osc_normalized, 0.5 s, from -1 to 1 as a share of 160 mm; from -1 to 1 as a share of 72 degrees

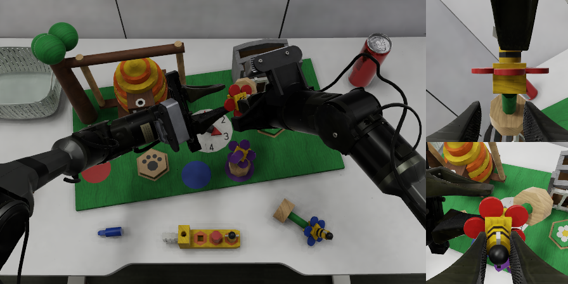R 342 -63 284, 49 48 -73, 52 -83 -20, 17. L 372 -16 246, 43 -90 -5, -67 -28 -68, 33. Camera -1 -8 889, 41 1 -91, 2 -100 0

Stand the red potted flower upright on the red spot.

[0.000, 0.000, 0.000, 0.000, 0.000, 0.000, 1.00, 0.003, 0.000, 0.007, 0.000, -0.004, -0.001, 0.32]
